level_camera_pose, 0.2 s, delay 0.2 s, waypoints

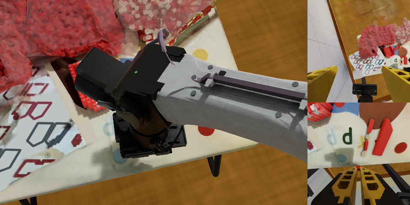R 0 653 201, 0 100 0, 99 0 15, 5. L -356 388 273, -3 87 48, 100 1 3, 94. Camera 703, 1 92 39, 100 -1 0
R500663300500600500599500515005 L411597318497587548600501503094

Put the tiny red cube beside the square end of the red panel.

R502667300500600500600500497001
